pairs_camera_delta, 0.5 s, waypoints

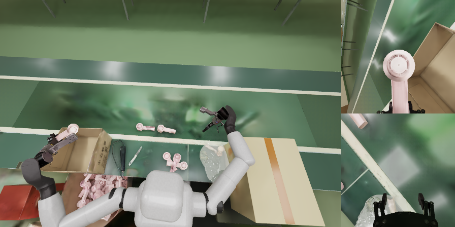R 298 123 1190, -28 48 83, 67 -52 53, 71. L -715 158 906, -34 -29 90, 41 81 42, 34. Camera 1256, 0 -45 -90

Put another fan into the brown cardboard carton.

R: position x=+0 y=+0 z=+0 rotation rx=+0.7 ry=+0.0 rz=+0.2 | L: position x=-37 y=+45 z=+42 rotation rx=-6.8 ry=+3.9 rz=-3.1 grip=-34
